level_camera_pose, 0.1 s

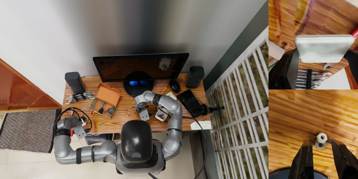R 18 1058 303, 2 100 0, -94 1 -34, 25. L -343 1031 222, -10 97 21, -89 1 -46, 64. Camera 1092, -2 92 39, 100 2 0
R505765326502600500406501466025 L414758306490597521411501454064

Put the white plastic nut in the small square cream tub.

R504768326501600500406501466026 L414758306490597521411501454023
